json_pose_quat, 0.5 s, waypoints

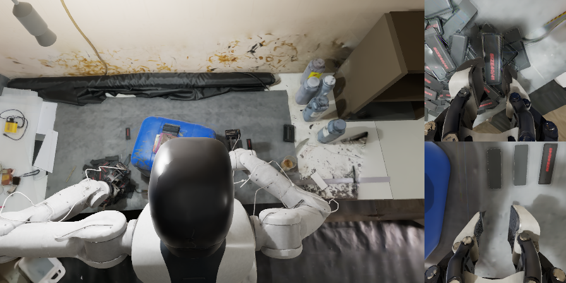R 355 -174 94, 37 3 -93, 7 -100 0, 33. L 219 376 57, 23 -15 -96, -66 -75 -4, 20. Camera 11 -43 1351, 31 -2 -95, -3 -100 1
{"right": {"position": [0.355, -0.174, 0.094], "rotation": [0.008, -0.981, -0.035, -0.189], "gripper": 0.033}, "left": {"position": [0.219, 0.376, 0.057], "rotation": [0.030, 0.926, -0.352, 0.136], "gripper": 0.020}}

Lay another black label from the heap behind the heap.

{"right": {"gripper": 0.034}, "left": {"position": [0.310, 0.428, 0.068], "rotation": [0.016, 0.965, -0.217, 0.144], "gripper": 0.008}}
